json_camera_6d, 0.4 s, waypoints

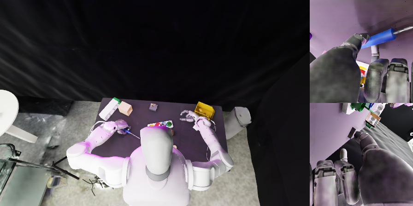R 234 124 1401, -81 24 53, -22 72 -66, 36, tips -46 -73 199, -45 -118 199, -25 -78 97, -4 -80 91, 14 -84 82. L -243 252 1401, 20 60 77, 49 -74 46, 14, tips -39 90 190, -40 115 191, -22 83 95, -3 85 90, 15 90 78. Camera 1357, -1 -50 -87
{"right": {"position": [0.234, 0.124, 1.401], "rotation": [0.539, 0.655, 0.530, -0.221, 0.717, -0.661], "gripper": 0.036, "thumb": [-0.046, -0.073, 0.199], "index": [-0.045, -0.118, 0.199], "middle": [-0.025, -0.078, 0.097], "ring": [-0.004, -0.080, 0.091], "little": [0.014, -0.084, 0.082]}, "left": {"position": [-0.243, 0.252, 1.401], "rotation": [-0.851, -0.287, 0.440, 0.488, -0.743, 0.458], "gripper": 0.014, "thumb": [-0.039, 0.090, 0.190], "index": [-0.040, 0.115, 0.191], "middle": [-0.022, 0.083, 0.095], "ring": [-0.003, 0.085, 0.090], "little": [0.015, 0.090, 0.078]}}

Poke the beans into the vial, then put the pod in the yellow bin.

{"right": {"position": [0.234, 0.124, 1.401], "rotation": [0.539, 0.654, 0.530, -0.220, 0.717, -0.661], "gripper": 0.039, "thumb": [-0.046, -0.073, 0.199], "index": [-0.045, -0.118, 0.199], "middle": [-0.025, -0.078, 0.097], "ring": [-0.004, -0.080, 0.091], "little": [0.014, -0.085, 0.082]}, "left": {"position": [-0.243, 0.255, 1.406], "rotation": [-0.852, -0.280, 0.442, 0.485, -0.739, 0.467], "gripper": 0.000, "thumb": [-0.039, 0.090, 0.190], "index": [-0.040, 0.114, 0.191], "middle": [-0.022, 0.083, 0.095], "ring": [-0.003, 0.085, 0.090], "little": [0.015, 0.090, 0.078]}}
